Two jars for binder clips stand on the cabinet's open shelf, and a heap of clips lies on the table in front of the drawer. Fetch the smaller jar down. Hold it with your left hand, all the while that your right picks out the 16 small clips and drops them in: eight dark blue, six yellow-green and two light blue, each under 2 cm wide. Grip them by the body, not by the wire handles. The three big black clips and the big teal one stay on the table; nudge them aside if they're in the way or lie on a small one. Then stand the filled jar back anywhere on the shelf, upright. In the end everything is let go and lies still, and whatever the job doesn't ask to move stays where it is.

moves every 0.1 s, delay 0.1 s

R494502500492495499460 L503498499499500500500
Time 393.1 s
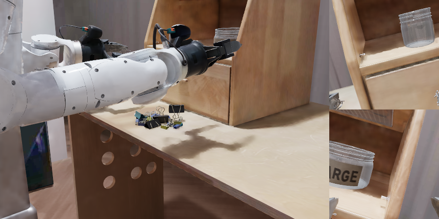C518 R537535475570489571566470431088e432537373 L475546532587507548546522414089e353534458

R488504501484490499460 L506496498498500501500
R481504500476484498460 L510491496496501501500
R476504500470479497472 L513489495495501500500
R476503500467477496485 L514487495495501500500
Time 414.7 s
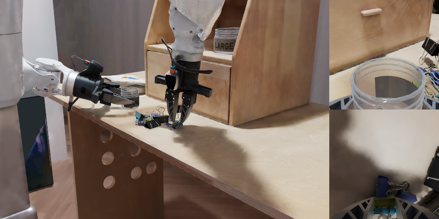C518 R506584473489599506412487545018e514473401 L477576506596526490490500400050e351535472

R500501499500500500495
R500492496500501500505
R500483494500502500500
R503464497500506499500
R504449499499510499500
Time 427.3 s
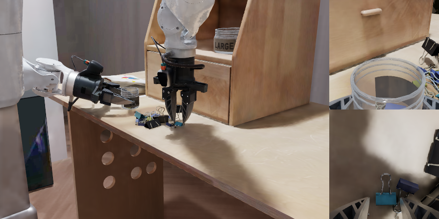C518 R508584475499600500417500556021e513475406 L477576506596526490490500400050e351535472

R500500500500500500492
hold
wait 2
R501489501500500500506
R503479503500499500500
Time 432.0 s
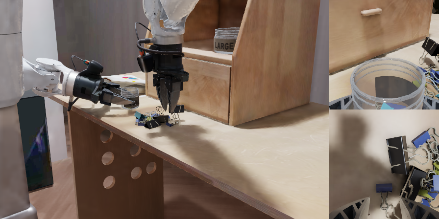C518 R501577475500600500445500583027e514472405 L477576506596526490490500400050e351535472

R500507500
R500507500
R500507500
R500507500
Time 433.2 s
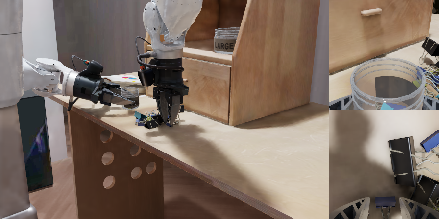C518 R501584475500600500445500583027e513476407 L477576506596526490490500400050e351535472

hold
hold
R500499500
R500498499
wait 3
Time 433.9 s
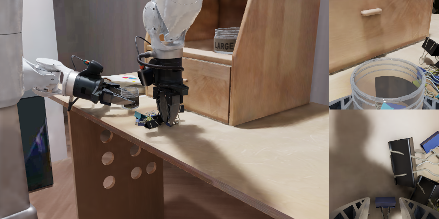C518 R501584475500600500445500583027e513475407 L477576506596526490490500400050e351535472

hold
R500499500500500500486
R500500500500500500486
R500500500500500500492
R500500500500500500495
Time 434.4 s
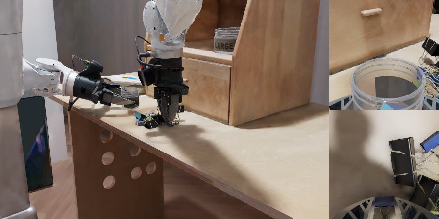C518 R501584475500600500445500583017e513475406 L477576506596526490490500400050e351535472

R500500500500500500495
hold
R500491500500500500506
R500482500
R499462504
R497447505500501500500
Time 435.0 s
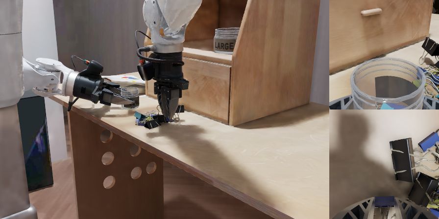C518 R500577474499600499445501584017e513472407 L477576506596526490490500400050e351535472

R484455522501501499500
R470471535502502499500
R459487541e491505539
R461495542501501500500e487510544
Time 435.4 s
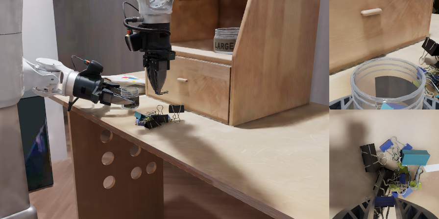C518 R491563485501600500448500585017e511467414 L477576506596526490490500400050e351535472

R457500542500502501500
R458500542
R466503535501502500500
R474506527
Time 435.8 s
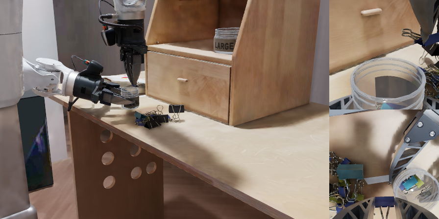C518 R474563501500600500450500587017e505470430 L477576506596526490490500400050e351535472

R487508514
R494508505
R500506502e497497504
R499503501e498496504
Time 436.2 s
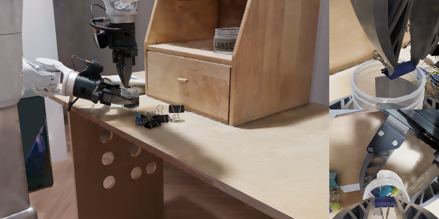C518 R470566505500600500451499587017e501472435 L477576506596526490490500400050e351535472

hold
hold
hold
R501496499500500500529
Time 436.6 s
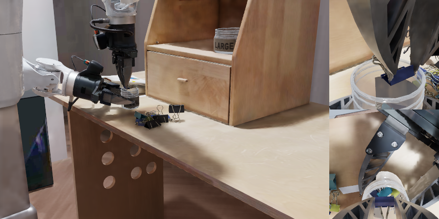C518 R471566505500600500451500587017e502471435 L477576506596526490490500400050e351535472

R502492498500500500529
R513499476500502500517
R524509455500504500500
R524521455499504500500
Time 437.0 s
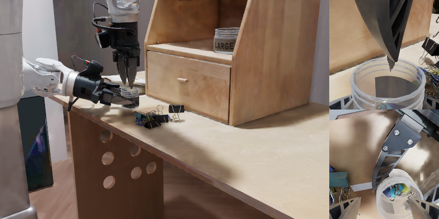C518 R477566496500600501454500589045e505471429 L477576506596526490490500400050e351535472

R515527466499503501500
R507523479
R503517488499502500500
R500508496
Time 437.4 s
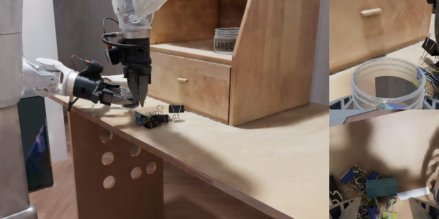C518 R481575487500600500457500590045e509472421 L477576506596526490490500400050e351535472

R500504498
R500501500
hold
R500504500501499500507
R500507500501499500507
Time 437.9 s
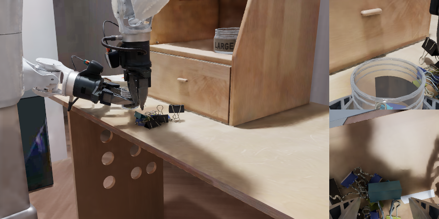C518 R482576487501600501457500590048e509473420 L477576506596526490490500400050e351535472

R499506498
R499506499
R499507500
R499506500
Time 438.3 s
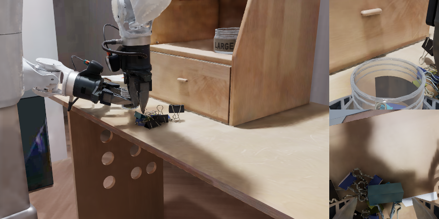C518 R481578486500600501457500590051e509475420 L477576506596526490490500400050e351535472

R500506500
R500507500
R499506500
R498503500
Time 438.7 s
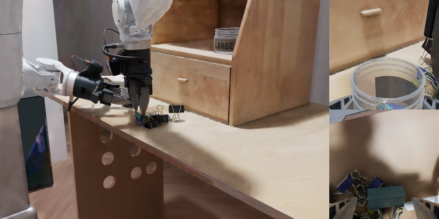C518 R482581486500600501457500590051e509476421 L477576506596526490490500400050e351535472

hold
hold
hold
R499500500500500500478
R500500500500500500478
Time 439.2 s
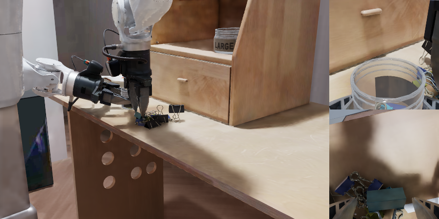C518 R481581486500600501457500590042e509476421 L477576506596526490490500400050e351535472

R500500500500500500488
R500500500500500500494
R500500500500500500494
R500500500500500500494
R500496501500500500504
R501492501
R510492512
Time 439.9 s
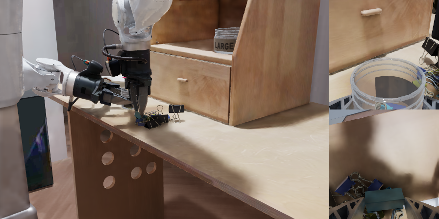C518 R481580486500600500456500590035e509476422 L477576506596526490490500400050e351535472

R519494521
R524496527
R525498527
R523501525
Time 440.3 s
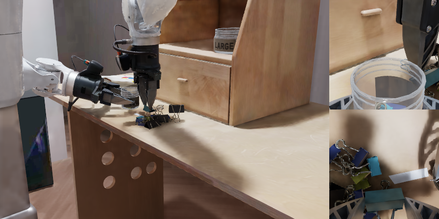C518 R489578496500600501456500590035e507476426 L477576506596526490490500400050e351535472

R521504523
R512507513
R505510504
R501509500
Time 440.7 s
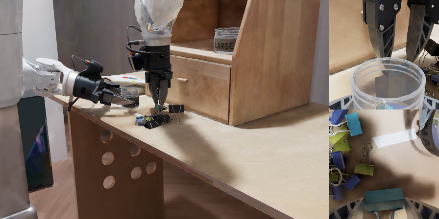C518 R495581502500600501457499590035e504478430 L477576506596526490490500400050e351535472

R500506499
R500502500
hold
Re500505499
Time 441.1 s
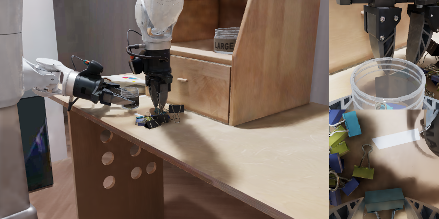C518 R494583501500600501457500590035e504479430 L477576506596526490490500400050e351535472

Re500505499
hold
hold
hold
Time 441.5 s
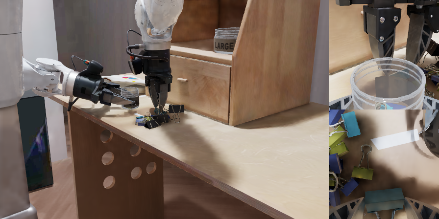C518 R495583502500600501457500590035e504480430 L477576506596526490490500400050e351535472

hold
hold
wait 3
R500500500500500500514
R500500500500500500509
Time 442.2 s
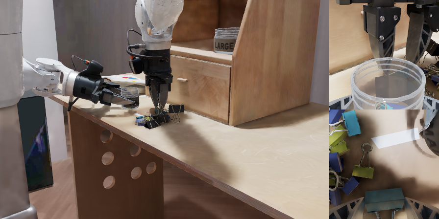C518 R495582502500600501457500590039e504480430 L477576506596526490490500400050e351535472

hold
hold
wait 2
R500487499500498500500
R499474499500496500500
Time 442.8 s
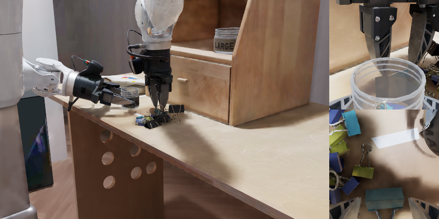C518 R495581501500600500456500590044e505479429 L477576506596526490490500400050e351535472

R495477498500484501500
R492488494500472501500
R492496491500469501500
R491498490500469501500
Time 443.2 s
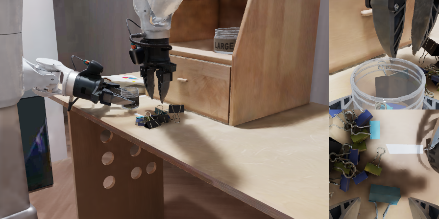C518 R492575499499600500428499570044e506475427 L477576506596526490490500400050e351535472

R491500490500469501500e504500492
R490500490500469501500e504502492
R488500491501470502500
R487500491500469502500
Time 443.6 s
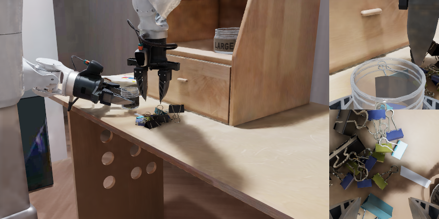C518 R489575495499600500404499529044e508474424 L477576506596526490490500400050e351535472

R488500490500469502500
R487500491500469502500e498479505
R488500489500470501500e496468512
R493499488499468499500
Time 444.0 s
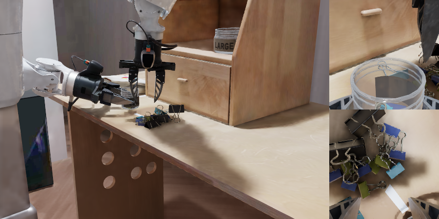C518 R484575492497600500402497483044e508471424 L477576506596526490490500400050e351535472

R495501489499473500500
R492502491499478501500
R495504494499486500500e490477515
R497505496500492500500e489478516
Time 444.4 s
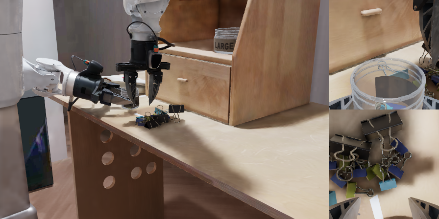C518 R481576489496600499412496453044e506464427 L477576506596526490490500400050e351535472

R503503496500496499500
R502501497
hold
hold
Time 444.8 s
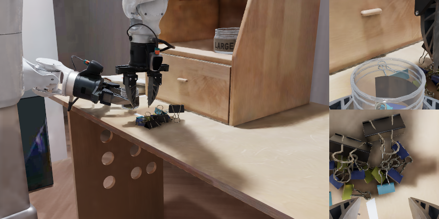C518 R482577488497600499414496450044e504460430 L477576506596526490490500400050e351535472

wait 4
R499501500500495499483
R498503500501491498483
R498504500501490498491
R499505500501490498500e489488513
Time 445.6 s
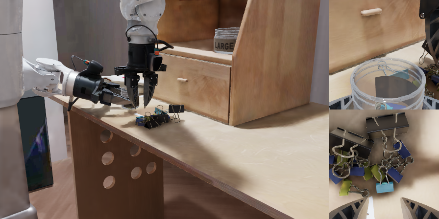C518 R481578488499600499419499441028e503458432 L477576506596526490490500400050e351535472

R500506500500494499500e489489513
R503507498
R503506500500499499500
R500507500
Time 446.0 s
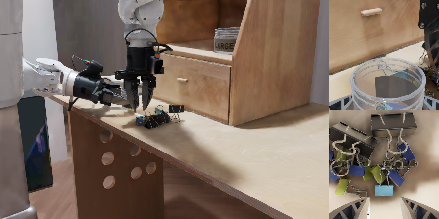C518 R481580489500600500423499436028e500457435 L477576506596526490490500400050e351535472

R501507500
R501507500
R501507501e496500506
R500508500e495500506
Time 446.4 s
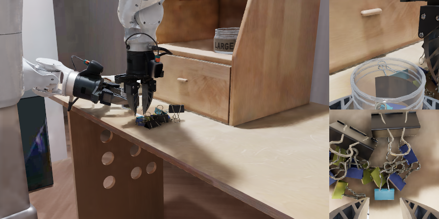C518 R481583489499600500424499436028e500458436 L477576506596526490490500400050e351535472

R503506500
R502503500
hold
hold
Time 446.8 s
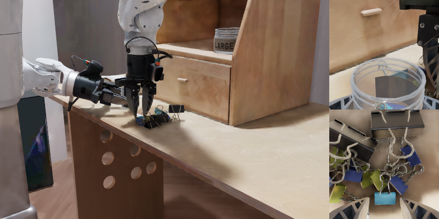C518 R481584489500600500424500436028e499458437 L477576506596526490490500400050e351535472

hold
R500501500500501500485
R500501500500501500485
R501500500500500500492
hold
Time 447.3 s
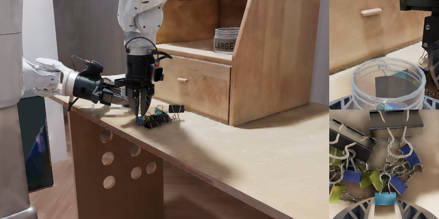C518 R481584488500600500423500436017e499458437 L477576506596526490490500400050e351535472

hold
hold
R500492500500501500506
R500483500
R499462502501507500500
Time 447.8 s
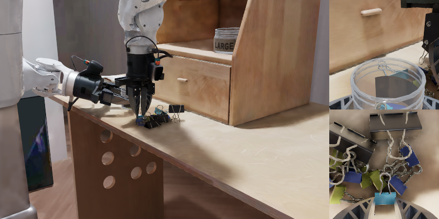C518 R481581488500600500423500436017e499455436 L477576506596526490490500400050e351535472

R499446503500513500500
R496454515501521500500
R493469524502527500500e490483505
R490484527501529500500e482488518
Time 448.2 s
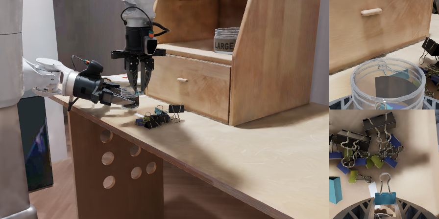C518 R479565492498600499407498464017e498448434 L477576506596526490490500400050e351535472

R495492529500528498500
R494497529500529498500
R493499530501529499500
R495502525500524499500
